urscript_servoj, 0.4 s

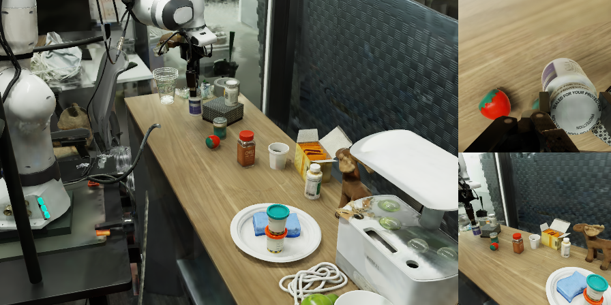R joints 30 9 4 -125 -2 134 51, 469 305 160, 2 1 -100, 30 95 2, 39. Camera 229 -1097 745, 22 84 -50, 97 -24 1
servoj([0.5178, 0.1487, 0.0611, -2.1778, -0.0275, 2.3467, 0.8897])
rq_move(135)

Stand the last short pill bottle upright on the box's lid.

servoj([0.5282, 0.3626, 0.0804, -1.8259, -0.0473, 2.1761, 0.8450])
rq_move(194)
